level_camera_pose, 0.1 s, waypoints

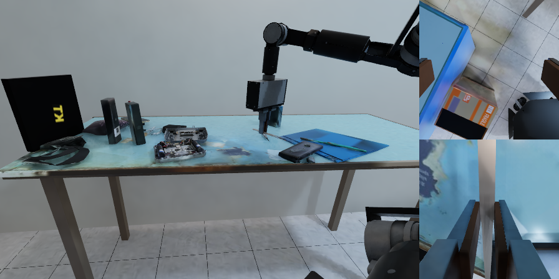R 183 217 647, 0 100 2, 79 -1 61, 9. L -619 74 76, -17 95 26, 83 -1 56, 74. Base. Head -36 22. Camera 291, 0 37 93, 100 0 0
R546554412500600502579499561009 L345518269483595526583499556074 B500500500 E500500

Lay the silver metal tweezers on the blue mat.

R549550415500600502581499559001 B500500499 E501500
